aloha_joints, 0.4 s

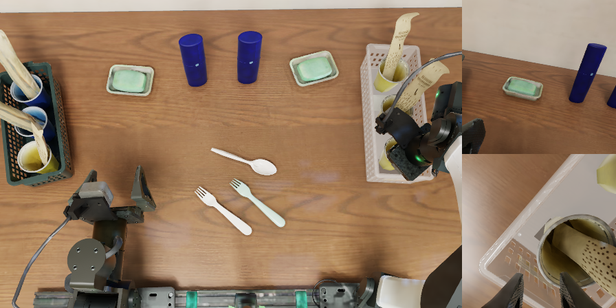R joints -16 88 62 -54 -5 -55, 287 -325 125, 19 3 -98, 61 -79 10, 27. L joints -4 0 2 -7 -2 -11, 240 246 196, 100 -1 -9, 1 -98 19, 92. Camera 41 30 900, 32 0 -95, -2 -100 0
[-0.068, 0.005, 0.042, -0.117, -0.043, -0.193, 1.00, -0.272, 1.535, 1.083, -0.950, -0.092, -0.964, 0.29]

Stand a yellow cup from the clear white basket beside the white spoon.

[-0.068, 0.005, 0.042, -0.117, -0.043, -0.193, 1.00, -0.256, 1.569, 1.047, -0.883, -0.090, -0.958, 0.28]
